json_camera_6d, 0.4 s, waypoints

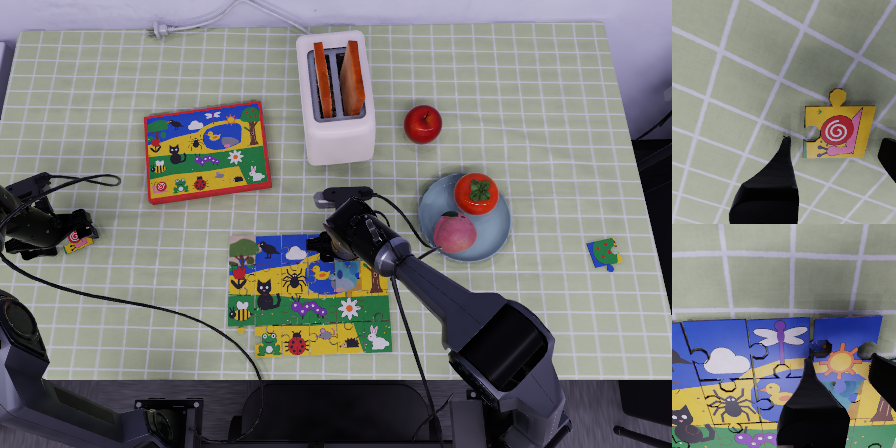R 21 52 842, 0 25 97, 100 -3 1, 48. L -511 31 851, 0 25 97, 91 -39 10, 74. Camera 848, 0 -25 -97
{"right": {"position": [0.021, 0.052, 0.842], "rotation": [-0.030, -0.968, 0.250, 1.000, -0.030, 0.006], "gripper": 0.048}, "left": {"position": [-0.511, 0.031, 0.851], "rotation": [-0.405, -0.885, 0.230, 0.914, -0.392, 0.104], "gripper": 0.074}}

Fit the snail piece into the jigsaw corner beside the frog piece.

{"right": {"position": [0.022, 0.055, 0.847], "rotation": [-0.039, -0.966, 0.256, 0.999, -0.039, 0.007], "gripper": 0.041}, "left": {"position": [-0.508, 0.034, 0.856], "rotation": [-0.413, -0.880, 0.235, 0.911, -0.400, 0.104], "gripper": 0.075}}
